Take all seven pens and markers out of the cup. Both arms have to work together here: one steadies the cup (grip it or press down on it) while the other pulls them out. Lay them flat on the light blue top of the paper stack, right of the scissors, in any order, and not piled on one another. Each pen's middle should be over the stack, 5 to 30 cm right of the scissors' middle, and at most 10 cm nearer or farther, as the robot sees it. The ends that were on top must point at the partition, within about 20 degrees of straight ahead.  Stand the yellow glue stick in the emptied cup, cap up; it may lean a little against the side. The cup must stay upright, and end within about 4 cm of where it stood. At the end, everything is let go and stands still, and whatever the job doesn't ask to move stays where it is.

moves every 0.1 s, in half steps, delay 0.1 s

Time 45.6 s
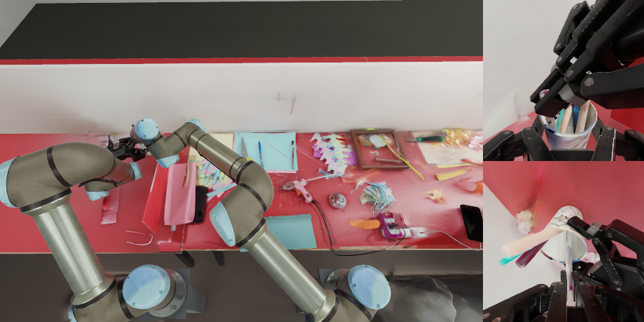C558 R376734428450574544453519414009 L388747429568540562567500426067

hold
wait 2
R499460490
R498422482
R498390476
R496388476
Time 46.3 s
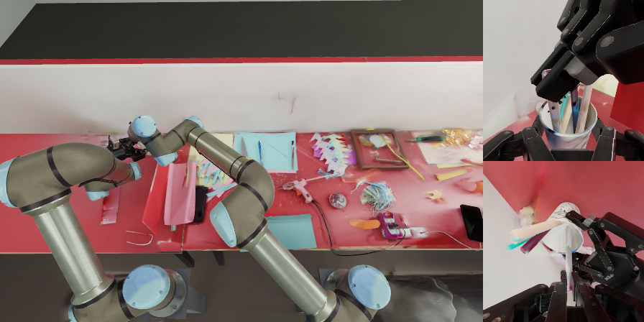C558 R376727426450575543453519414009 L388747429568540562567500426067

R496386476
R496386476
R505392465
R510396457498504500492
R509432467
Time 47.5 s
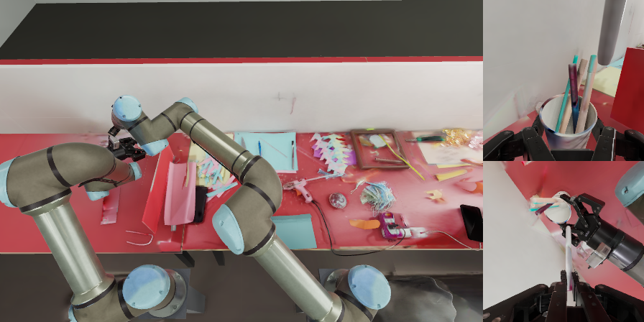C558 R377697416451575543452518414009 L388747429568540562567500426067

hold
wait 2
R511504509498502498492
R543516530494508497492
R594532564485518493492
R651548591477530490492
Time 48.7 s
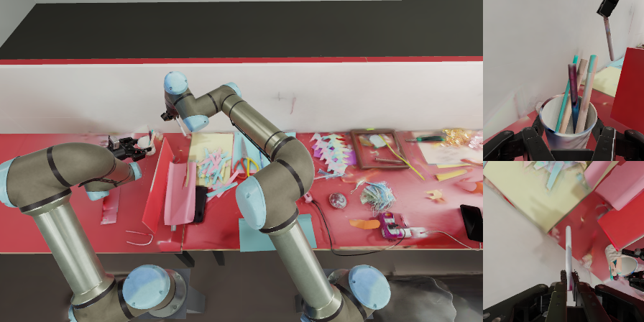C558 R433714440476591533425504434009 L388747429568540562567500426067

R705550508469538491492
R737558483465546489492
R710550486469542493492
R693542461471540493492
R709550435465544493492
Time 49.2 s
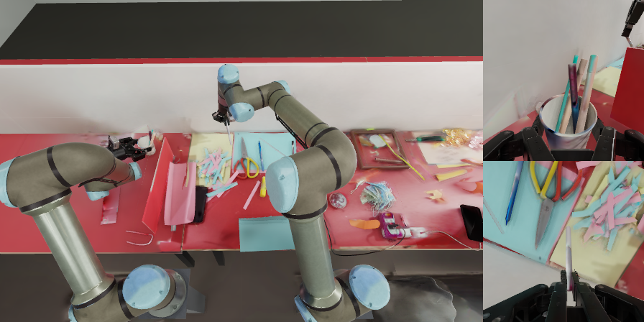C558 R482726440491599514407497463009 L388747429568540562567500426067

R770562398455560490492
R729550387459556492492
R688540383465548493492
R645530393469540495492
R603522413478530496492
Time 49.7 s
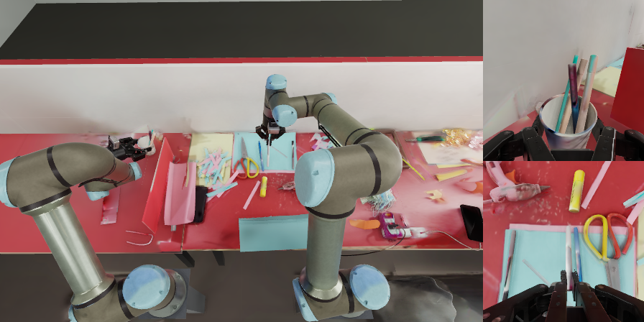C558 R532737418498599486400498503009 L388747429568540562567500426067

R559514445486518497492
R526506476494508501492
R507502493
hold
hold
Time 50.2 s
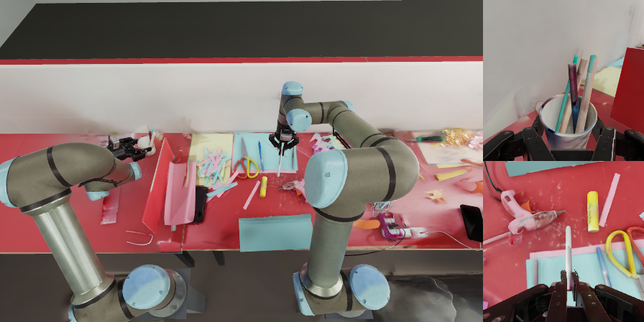C558 R542739408497597478401500514009 L388747429568540562567500426067

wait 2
R503512506
R503522510
R503532516
R503530516
R503530516
R503530516
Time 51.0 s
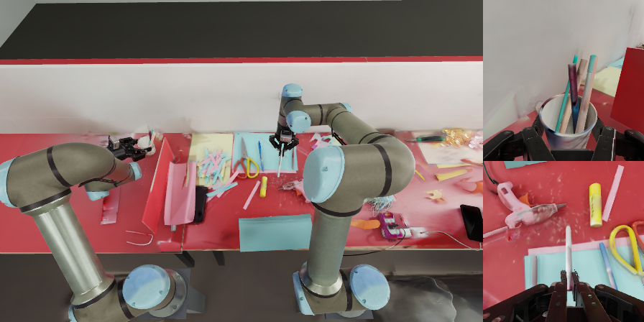C558 R543744410496597478401500514009 L388747429568540562567500426067

R504530518
R503530516
R503530514
R503532512
R503532510
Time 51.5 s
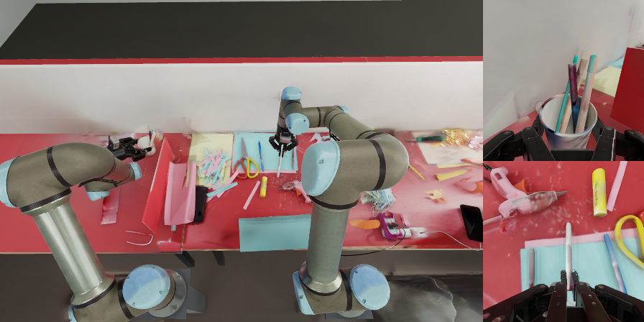C558 R544751414496597478401500514009 L388747429568540562567500426067

R501534510
R501534508
R501526506
R502514502500500498514
R502506500500500498507
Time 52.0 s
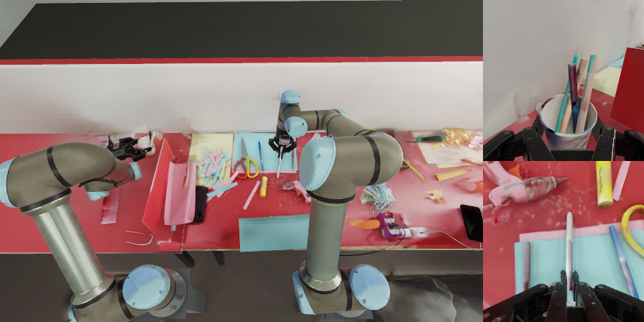C558 R544757415496597478401500514009 L388747429568540562567500426067

R500504500500500500507
R498504500
hold
hold
hold
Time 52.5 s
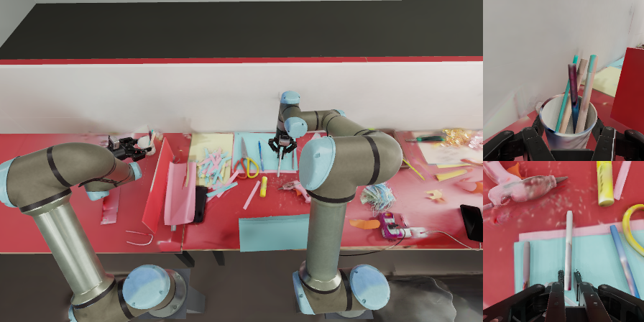C558 R544757415497597478401500514016 L388747429568540562567500426067

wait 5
R498474498502498500500
R496448498504496502500
R488432495511492509508
R477438494515488515508
R473444490520484518508
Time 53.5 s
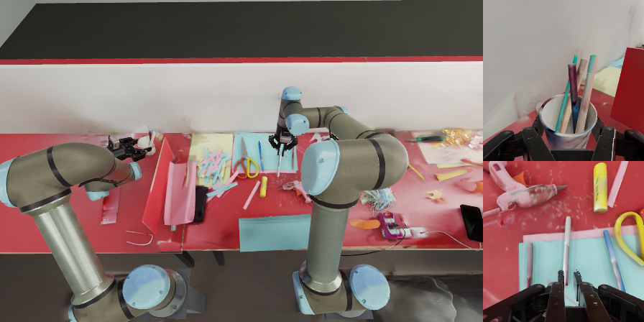C558 R543749415494598481401496511019 L388747429568540562567500426067

R471444491522484518500
R483464493515490511500
R492484497506496503500
hold
hold
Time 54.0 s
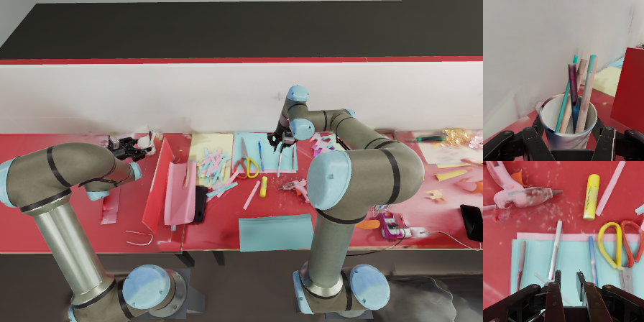C558 R539741414486599492401487502024 L388747429568540562567500426067

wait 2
R489498507502498502500
R457498532510494505500
R409494564521488512500
R357490591532484517500
R310480603540478525500
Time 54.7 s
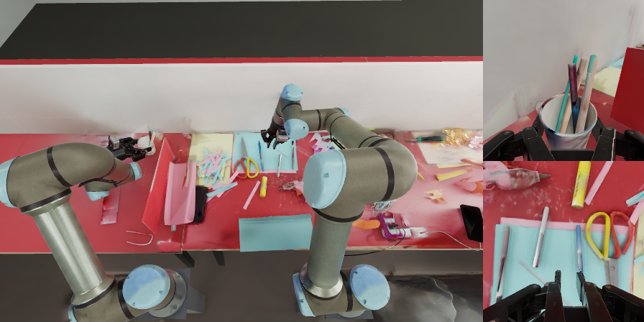C558 R528740421482598499402482496024 L388747429568540562567500426067

R268472599545472530500
R234460584547466534500
R214452555550464538500
R205444522548462540500
R212440487546460540500
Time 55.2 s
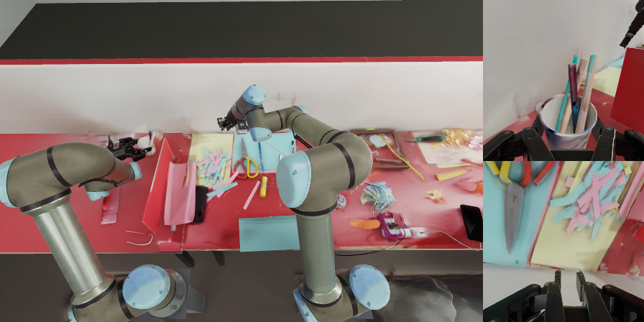C558 R471732440455585526414466463024 L388747429568540562567500426067

R231438457540460539500
R263444435535462535500
R307452425529468532500
R355464432522474524500
R414478453513484515500
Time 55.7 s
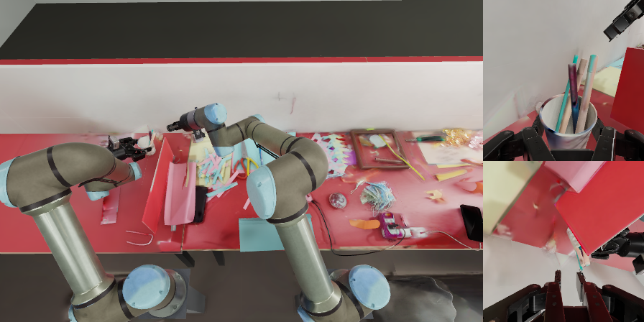C558 R416719429425559530440460430024 L388747429568540562567500426067

R462492479505492506500
R492498495
hold
hold
hold
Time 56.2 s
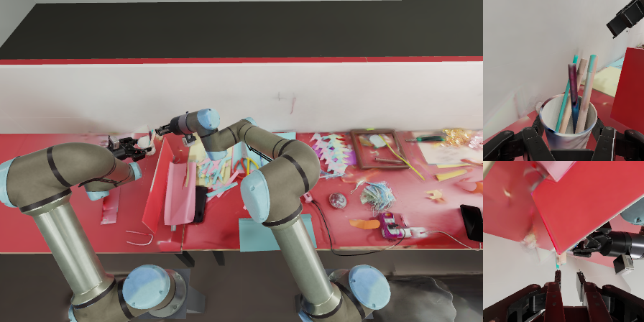C558 R408717425421555528446460426024 L388747429568540562567500426067

R494510503
R488520505
R482528506
R482526504
R480524506
R478522506
R477522508
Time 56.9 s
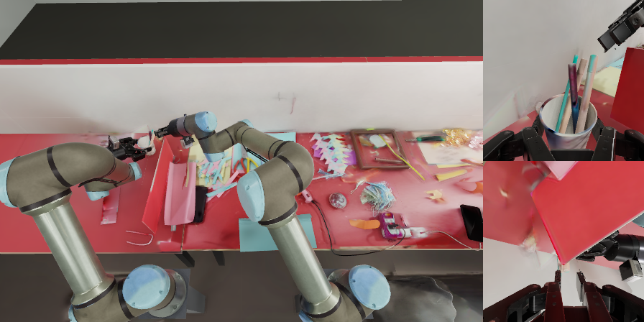C558 R405722426421555528446460426024 L388747429568540562567500426067

R482518504
R482518506
R478518506
R475520508
R482514504
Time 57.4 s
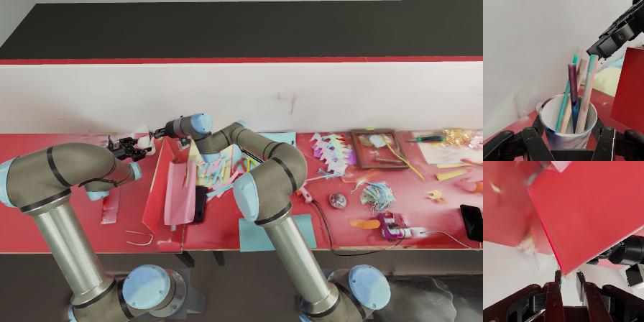C558 R400727428421555528446460426024 L388747429568540562567500426067

R492508501500500500477
R498502498500500500477
R498502498500500500477
R498500498500500500490
R500500500500500500490
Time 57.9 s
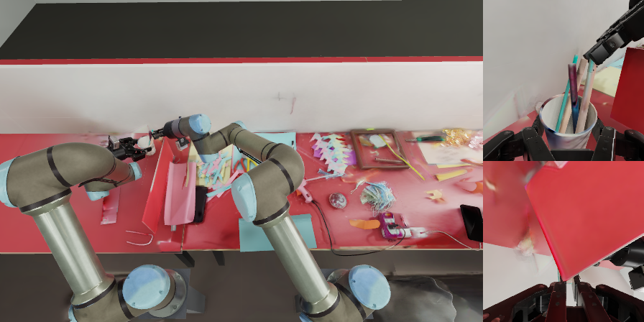C558 R399728428421555528446460426011 L388747429568540562567500426067

R500500500500500500490
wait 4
R514470505
R527440510
R539414515
R540410517
R542412516
R542412516
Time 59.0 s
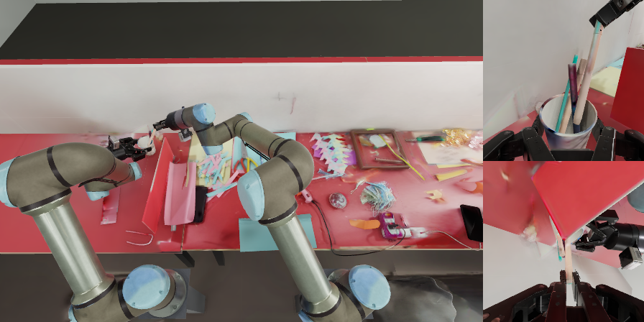C558 R405714431421555528446460426011 L388747429568540562567500426067

R549416510500502498490
R557418505498504496490
R542446500
R520474502
hold
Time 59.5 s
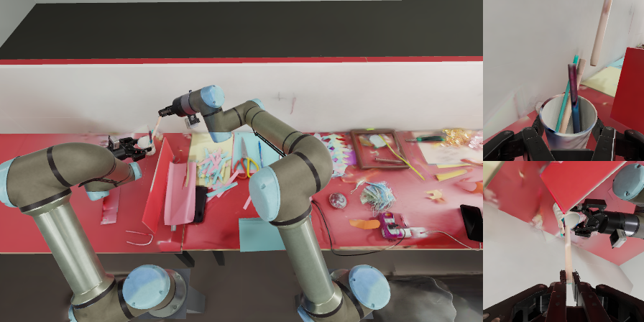C558 R415699432423556529444460427011 L388747429568540562567500426067

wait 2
R512502505498502498490
R540514517491508493490
R583530531484518483490
R628546539476528474490
R668558537469534465490
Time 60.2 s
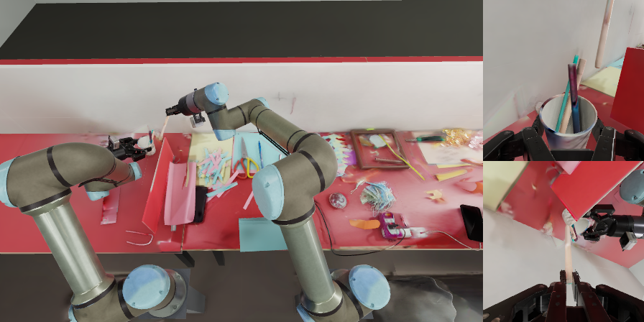C558 R424703436429563530436460434011 L388747429568540562567500426067

R703566524462538459490
R729568504458538456490
R745566478456540454490
R751560452456538454490
R744548426456534454490
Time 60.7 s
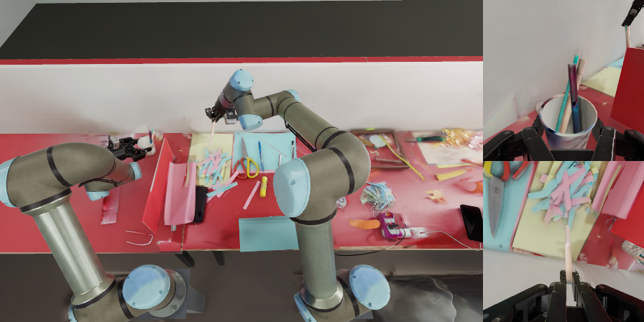C558 R467717439459588523412469465011 L388747429568540562567500426067

R727534410458530458490
R698522402460524461490
R664512407467520467490
R624504423474514476490
R576500451485508485490
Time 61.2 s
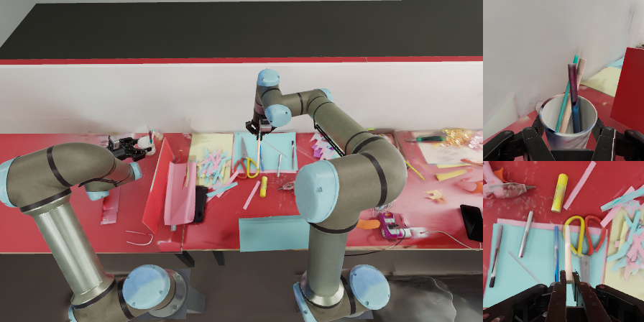C558 R520725417496600495400496494011 L388747429568540562567500426067

R532500479493504495490
R508500495
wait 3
R503508506
R503518514
R504528518
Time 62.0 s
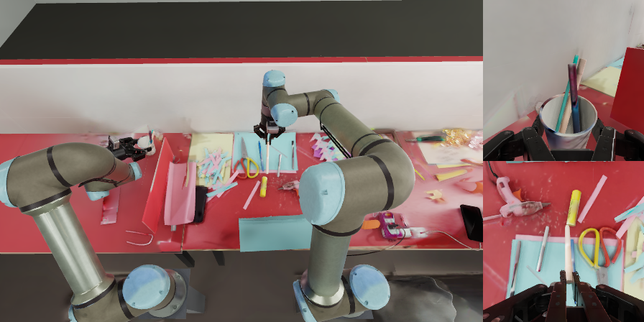C558 R527726414500600491400500497011 L388747429568540562567500426067

R502530520
R500526522
R500524526
R500522526
R500524526
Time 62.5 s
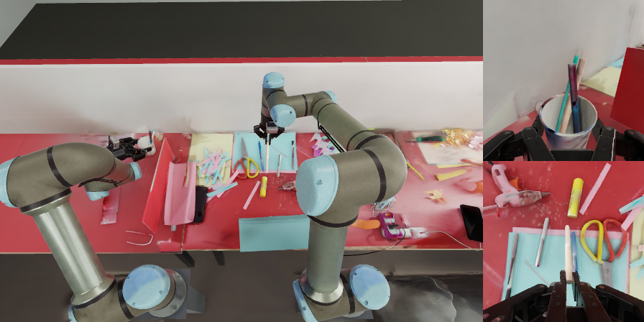C558 R527731418500600491400500498011 L388747429568540562567500426067

R500518518
R500520518
R500522518
R500528522
R500528520
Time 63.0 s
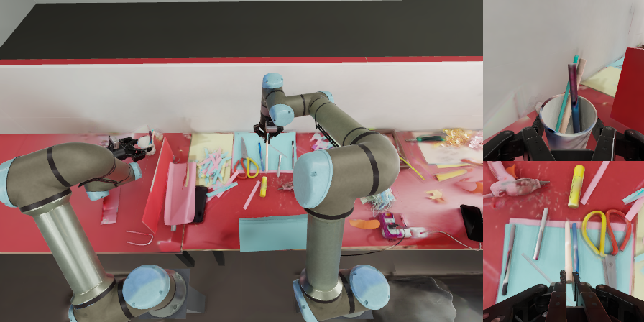C558 R527736423500600491400500498011 L388747429568540562567500426067

R499520516
R499522514
R499526514
R499532516
R500532518
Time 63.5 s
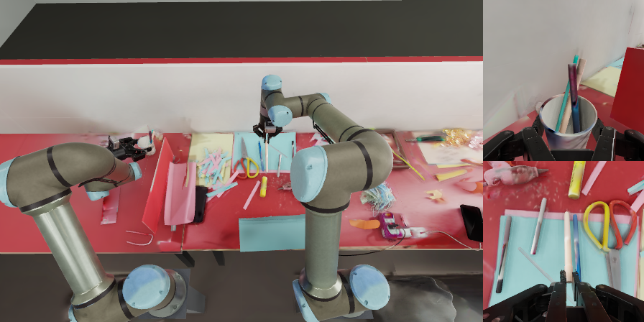C558 R527741426500600491400500498011 L388747429568540562567500426067

R501522512
R501524512
R501526510
R501534512
R501532512
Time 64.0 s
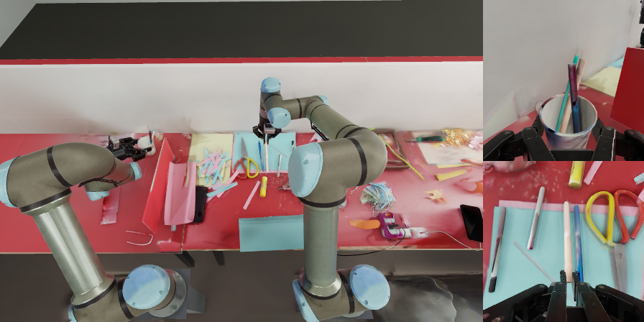C558 R527746429500600491400500498010 L388747429568540562567500426067

R501534512
R501534510
R501532508
R501532506
R501534506
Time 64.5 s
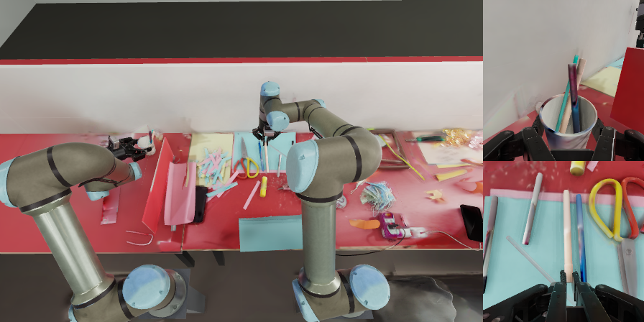C558 R527753431500600491400500498010 L388747429568540562567500426067

R500528504
R500518500500500498514
R500508500500500500507
R500506498498500500507
R500504498
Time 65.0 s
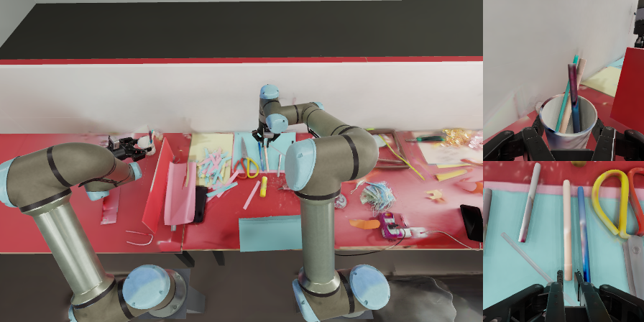C558 R527757432500600491400500498019 L388747429568540562567500426067

R502504498
hold
hold
hold
hold
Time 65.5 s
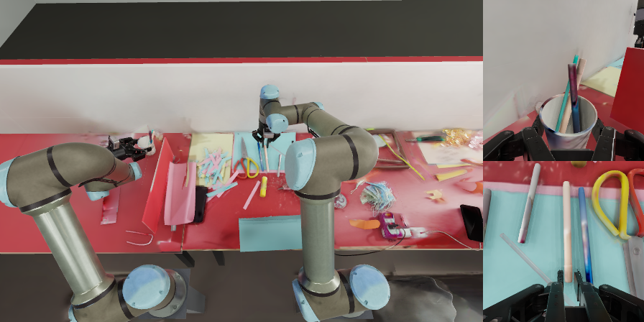C558 R527757432500600490400500498017 L388747429568540562567500426067

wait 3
R495472494504498502500
R493444489506496503500
R481428468515488513500
R472438452520484520500
R467444441524480526500
R467446443526482526500
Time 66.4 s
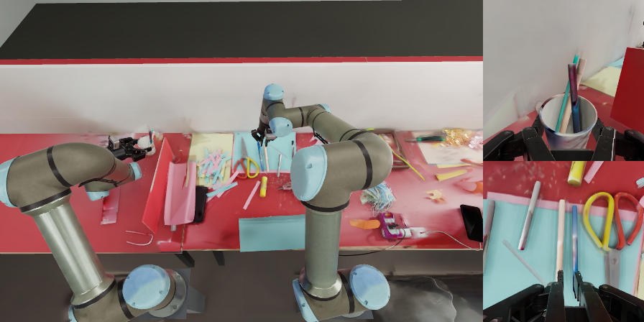C558 R523746425492600499401492490017 L388747429568540562567500426067

R479464462518488517500
R491484485508496505500
hold
hold
hold
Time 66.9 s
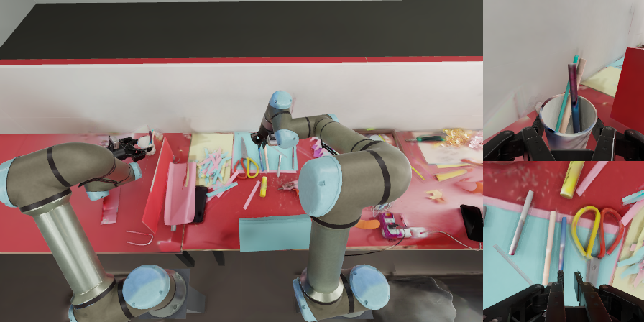C558 R520741420483598508403485482017 L388747429568540562567500426067

hold
R477496514504498504500
R412488550515492509500
R319474592530482519500
R227462610541474529500
R303474570528482522500
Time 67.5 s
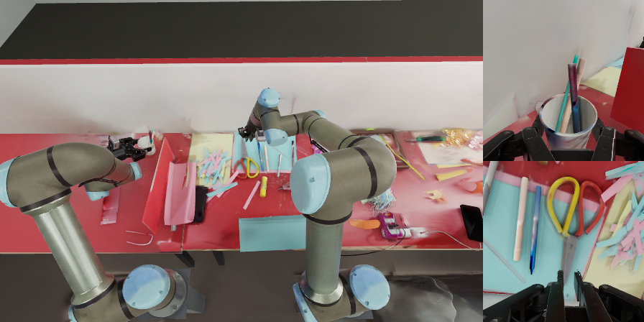C558 R499738431474595518406480473017 L388747429568540562567500426067

R267468549530478525500
R215458525535472533500
R246462516531474529500
R263468479525476530500
R263464453525474532500
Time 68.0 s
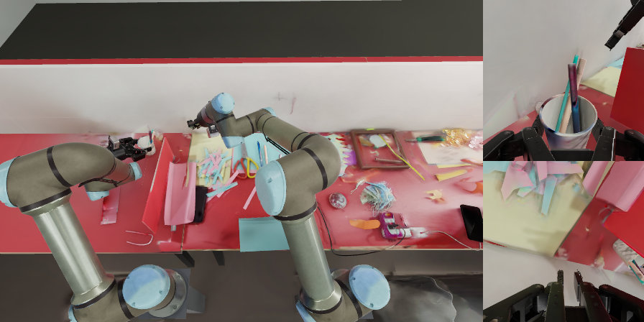C558 R442730440449580533419469450017 L388747429568540562567500426067

R293468454523476528500
R355480451516482521500
R406486462509488513500
R421488469507490511500
R483498491
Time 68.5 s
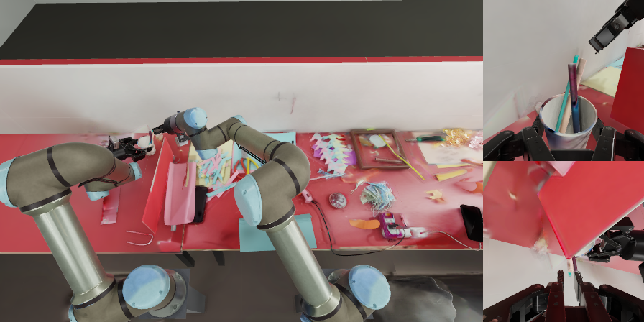C558 R405724430431564534434464434017 L388747429568540562567500426067

hold
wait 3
R492508505
R485516509
R479524512
R484518505
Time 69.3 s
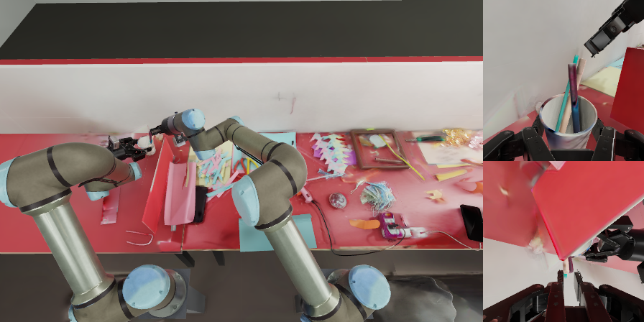C558 R401725430430563534435464433017 L388747429568540562567500426067

R484518505
R483518508
R479524510
R485518507
R492510503500500500483
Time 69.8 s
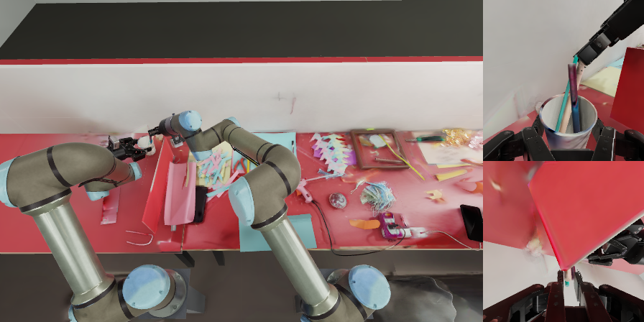C558 R397729432430563534435464433017 L388747429568540562567500426067

R498502500500500500483
R498500498500500500483
R498502498500500498491
R500502498500500498491
R500502498500500500491
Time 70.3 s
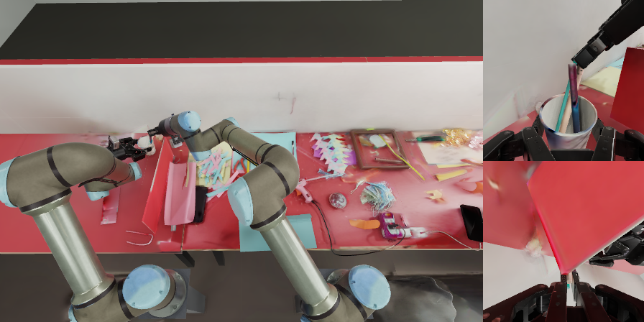C558 R397730433430563534435464433010 L388747429568540562567500426067

hold
hold
hold
hold
R514470503
R529440506
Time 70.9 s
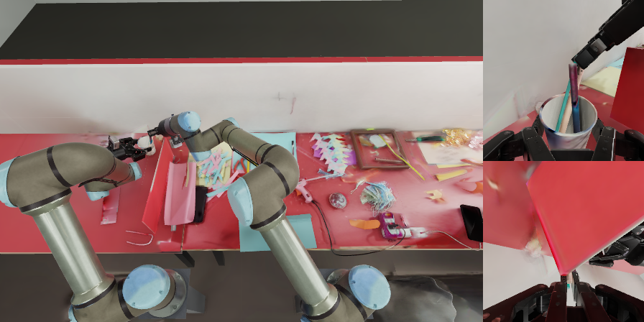C558 R397730432430563534435464433010 L388747429568540562567500426067

R539412511
R539408513
R539410511
R539410509
R547414506498502498491
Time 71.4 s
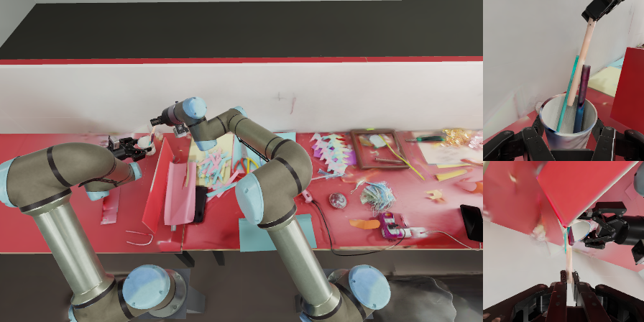C558 R405713434430563534435464433010 L388747429568540562567500426067

R554416501496502496491
R540446498
R518474500
R500496502
R500496502
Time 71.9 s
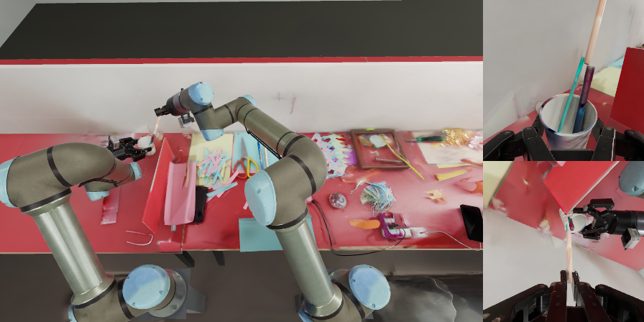C558 R413701434431565533434463435010 L388747429568540562567500426067

R500496502
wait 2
R515504507498504498491
R560520519491512491491
R626544535478522478491
R692562539467532467491
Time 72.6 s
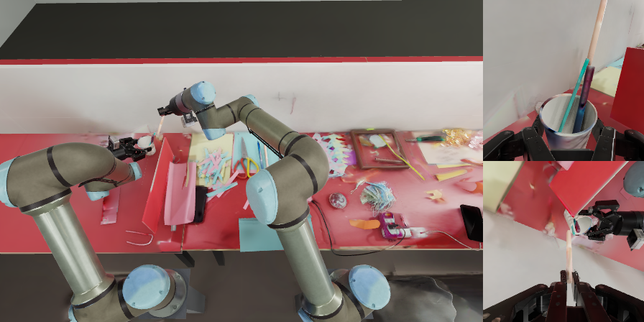C558 R419704437435569533430464439010 L388747429568540562567500426067

R743576527458538460491
R781582497452542456491
R802578463448542454491
R696546465465528471491
R692536443465526471491
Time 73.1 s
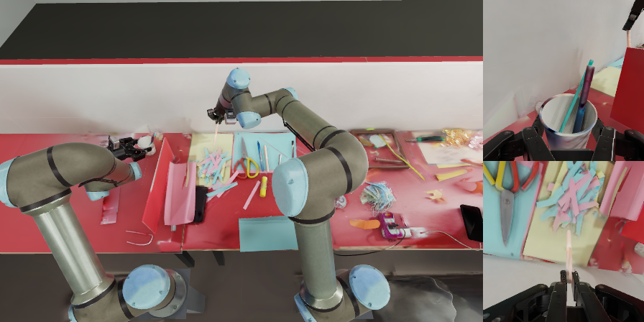C558 R476721437470594518406475475010 L388747429568540562567500426067

R705536414459526469491
R760536377446532461491
R712522375453526468491
R657510394464520475491
R596502429479512486491
